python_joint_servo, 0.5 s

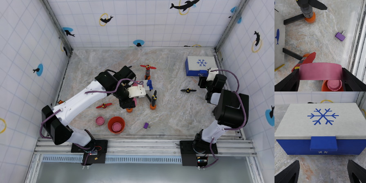R joints -18 96 34 36 -14 -6, 421 -397 94, 90 -3 -43, -4 -100 0, 61. L joints -47 82 79 -69 13 30, 187 59 206, 6 -37 -93, -98 -21 2, 53. Camera -172 14 950, 49 2 -87, 1 -100 -2
right.servo_j([-0.307, 1.674, 0.593, 0.626, -0.253, -0.104])
right.gripper.move(0.061)
left.servo_j([-0.812, 1.436, 1.386, -1.200, 0.219, 0.528])
left.gripper.move(0.053)

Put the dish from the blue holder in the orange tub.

right.gripper.move(0.062)
left.servo_j([-0.871, 1.304, 1.218, -1.301, 0.097, 0.455])
left.gripper.move(0.012)
